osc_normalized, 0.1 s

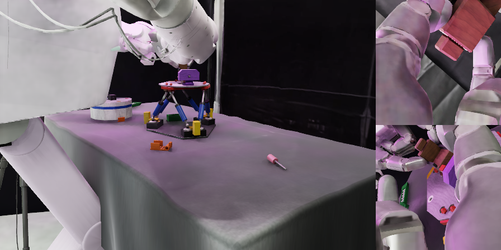R 338 -115 289, 83 51 23, 53 -85 -2, 50, tips -56 -67 199, -53 -127 198, -27 -78 95, -8 -80 90, 11 -87 79. L 437 25 219, -17 -70 -70, 97 -23 0, 28, tips -50 77 193, -50 116 194, -30 81 94, -8 84 90, 10 90 79. Camera -225 -891 267, 58 78 -22, 80 -60 0

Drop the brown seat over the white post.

[0.000, 0.000, 0.000, 0.000, 0.000, 0.000, -0.13, 0.000, 0.000, 0.000, 0.000, 0.000, 0.000, 0.000, 0.000, 0.000, 0.000, 0.000, 0.000, 0.000, 0.000, 0.000, 0.001, 0.000, -0.008, 0.000, 0.000, 0.000, 1.00, 0.000, 0.000, 0.000, 0.000, 0.000, 0.000, 0.000, 0.000, 0.000, 0.000, 0.000, 0.000, 0.000, 0.000, 0.000]
